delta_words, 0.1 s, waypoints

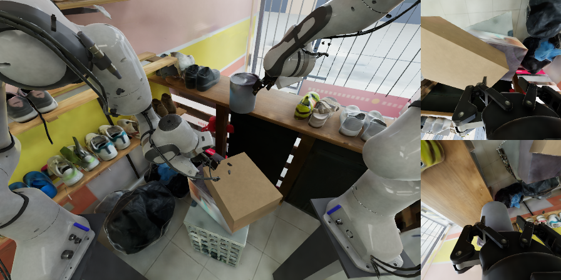R 250 463 847, -21 91 36, -86 1 -51, 88. L -33 643 519, 28 92 26, -80 8 60, 88. Camera 624, -2 69 73, 100 2 0

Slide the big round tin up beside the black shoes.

R down 20 away 2 tipaway 3 cw 4 L left 14 down 2 near 35 tipaway 1 cw 3 tipleft 1 close 1
